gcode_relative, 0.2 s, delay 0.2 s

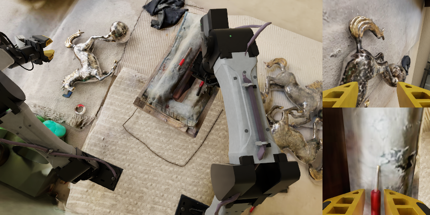R 425 -40 264, 22 -4 -98, -18 -98 0, 19. L 385 625 126, 80 -3 -60, 60 -3 80, 40. Camera 144 5 782, 24 10 -97, 37 -93 0

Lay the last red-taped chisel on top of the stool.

T1 G91 G1 X-0.5 Y-0.2 Z17.4 A0.5 B-0.4 C-0.1 S17.5
T2 G91 G1 X0.0 Y0.0 Z0.0 A0.0 B0.0 C0.0 S40.1
